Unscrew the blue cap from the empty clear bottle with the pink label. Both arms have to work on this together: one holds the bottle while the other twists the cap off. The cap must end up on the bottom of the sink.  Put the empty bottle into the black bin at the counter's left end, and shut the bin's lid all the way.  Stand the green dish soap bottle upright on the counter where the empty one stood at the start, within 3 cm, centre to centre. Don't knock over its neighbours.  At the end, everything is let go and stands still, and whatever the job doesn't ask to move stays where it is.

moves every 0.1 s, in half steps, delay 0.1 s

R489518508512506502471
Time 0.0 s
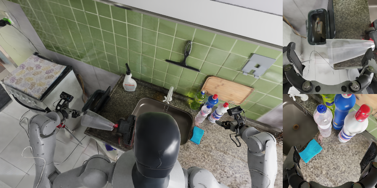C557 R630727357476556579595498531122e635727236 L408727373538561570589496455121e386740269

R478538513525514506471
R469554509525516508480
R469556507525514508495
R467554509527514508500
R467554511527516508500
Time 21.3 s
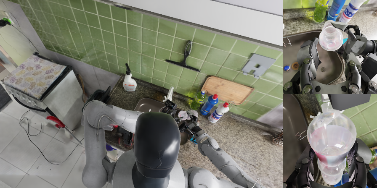C557 R578751375455507589554422533067e641727251 L567739365578541547561466428048e456663331

L505510503500498502460
L500502502500500500464
L500500500500500500477
L500500500500500500477
L500500500500500500477
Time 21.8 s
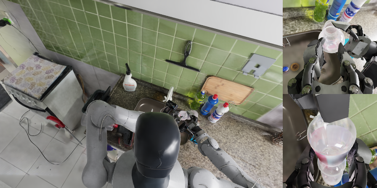C557 R578751375455507589554422533067e641727251 L568740365578541547561466429024e458665332

R500500498500500500524
R500500498500500500524
R498500500500500500521
R498500500500500500506
hold
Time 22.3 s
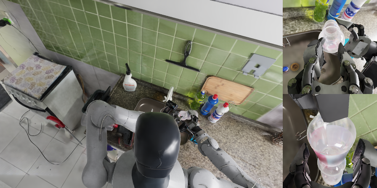C557 R578751375455507589554422533089e641727251 L568740365578541547561466429024e457664332

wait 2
L478484513
L457468526
L445456538
L442456529499498504490
L441454523497496507490
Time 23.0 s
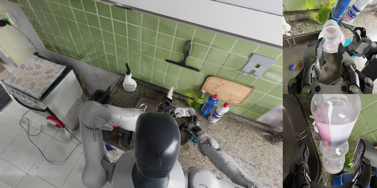C557 R578751375455507589554422532089e641727251 L558734370577543547562466429024e448661328

L442450521499496506490
L443452508496496513490
L441452497495494519490e446476449
L444448492495492519490e452478448
L449448485493494519490
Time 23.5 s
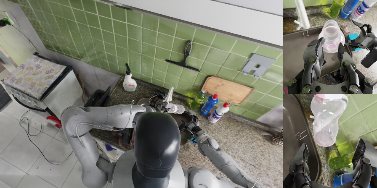C557 R578751375455507589554422533089e641727251 L544723371568556548570472434024e435654316

L449448481493494521490
L458450488494494517490
L456450486495492519490
L453454485493492521490
L460454488494494517490
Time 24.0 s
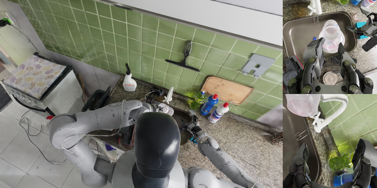C557 R578751375455507589554422533089e641727251 L531714366552572545578481440024e430650305

L477470495499496508490
L480478499499496508490
L475482496496496511490
L477478497497496508490
L482482499499496508490
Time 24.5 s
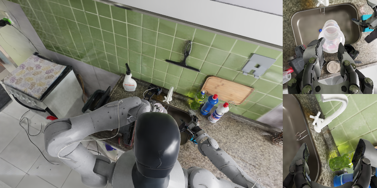C557 R578751375455507589554422533089e641727251 L525708364544578544581486443024e429648299

L484486498499496506490
L488488500499498504490
L488490500499498504490
L490490501
L492492501501498504490
